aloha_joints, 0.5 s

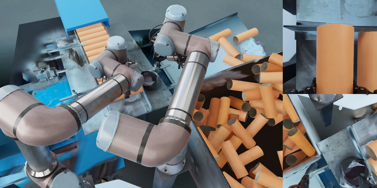R joints 46 -114 112 -87 -90 -15, 320 -354 479, 0 0 -100, 47 88 0, 87. L joints 33 -81 104 -107 -98 34, 354 -139 336, -17 0 -99, 99 0 -17, 57. Camera -317 56 1390, 50 -21 -84, -39 -92 0
[0.576, -1.414, 1.810, -1.871, -1.708, 0.596, 0.65, 0.804, -1.991, 1.947, -1.519, -1.573, -0.266, 0.99]

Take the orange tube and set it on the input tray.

[0.569, -1.358, 1.913, -2.028, -1.710, 0.582, 0.26, 0.804, -1.991, 1.947, -1.519, -1.573, -0.266, 1.00]
